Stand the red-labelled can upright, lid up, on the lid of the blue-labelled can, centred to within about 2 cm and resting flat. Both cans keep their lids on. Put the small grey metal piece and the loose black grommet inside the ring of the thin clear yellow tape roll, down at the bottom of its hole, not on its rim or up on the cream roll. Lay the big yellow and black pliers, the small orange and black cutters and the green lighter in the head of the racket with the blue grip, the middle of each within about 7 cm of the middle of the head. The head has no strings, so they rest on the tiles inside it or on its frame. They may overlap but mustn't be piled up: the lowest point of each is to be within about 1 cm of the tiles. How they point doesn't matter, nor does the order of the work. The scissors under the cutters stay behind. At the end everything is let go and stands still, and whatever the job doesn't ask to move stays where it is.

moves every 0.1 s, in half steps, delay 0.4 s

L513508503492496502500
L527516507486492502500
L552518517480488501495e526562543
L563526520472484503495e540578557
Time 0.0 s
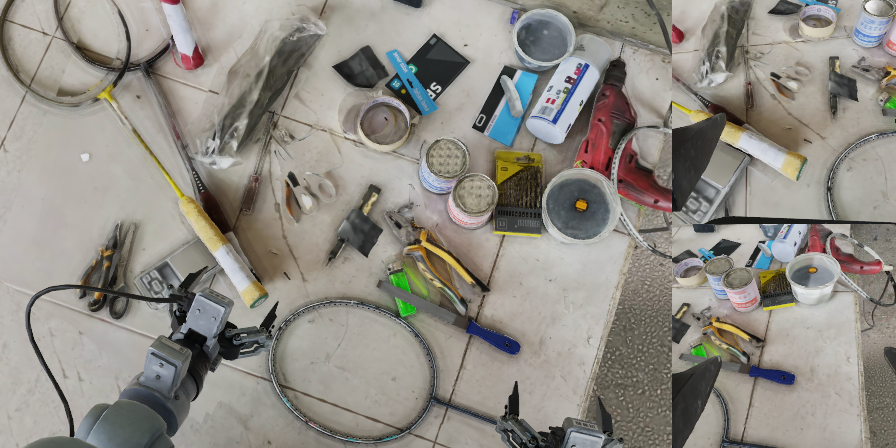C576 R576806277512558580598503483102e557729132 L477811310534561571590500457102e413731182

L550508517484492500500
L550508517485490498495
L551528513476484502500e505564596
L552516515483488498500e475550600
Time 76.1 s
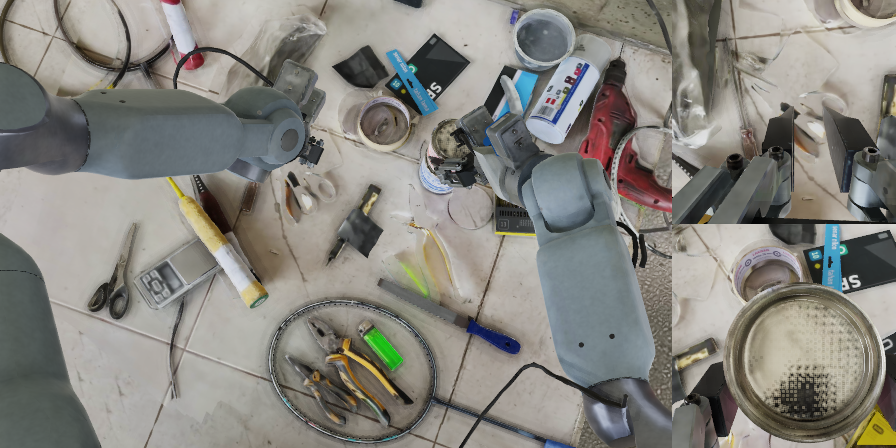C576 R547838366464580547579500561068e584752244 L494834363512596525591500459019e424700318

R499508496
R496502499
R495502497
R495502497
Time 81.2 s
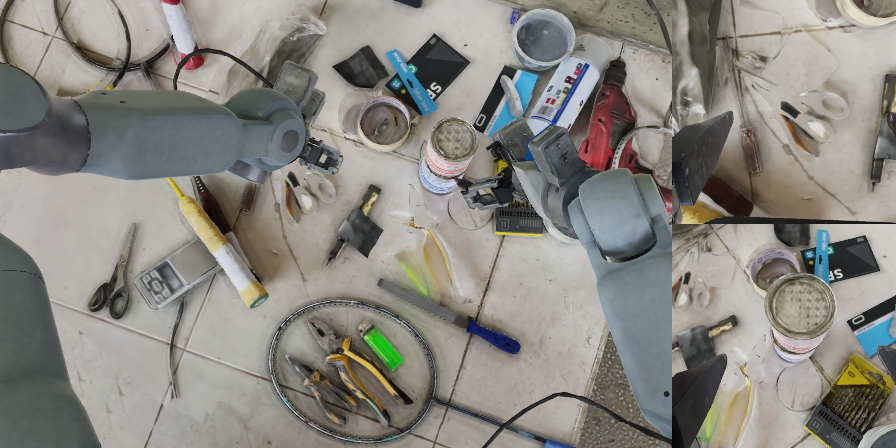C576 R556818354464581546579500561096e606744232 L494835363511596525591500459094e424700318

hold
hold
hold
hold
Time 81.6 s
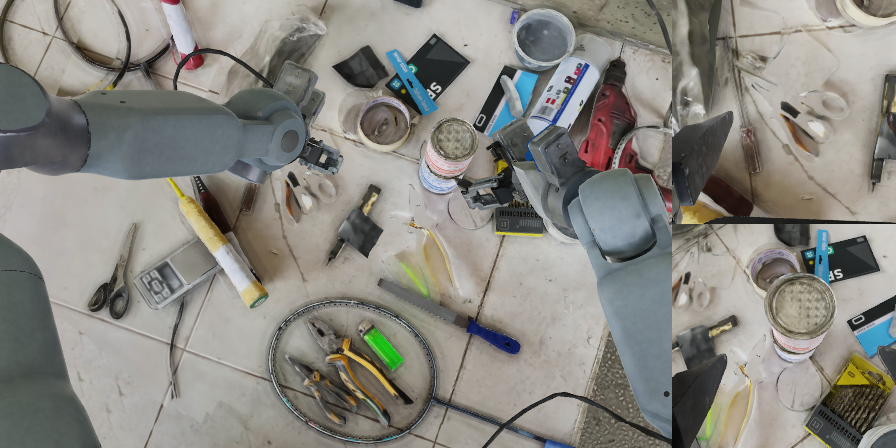C576 R556818354464581546579500561096e606744232 L494835363511596525591500459094e424700318

hold
hold
hold
hold
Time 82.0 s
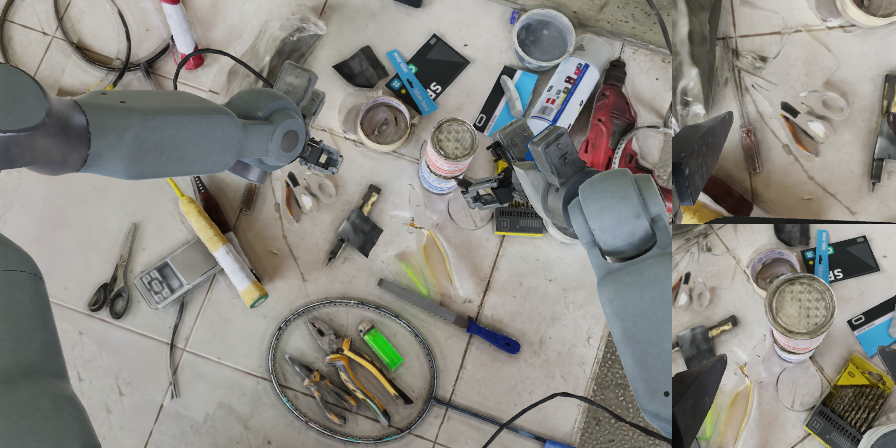C576 R556818354464581546579500561096e606744232 L494835363511596525591500459094e424700318

done
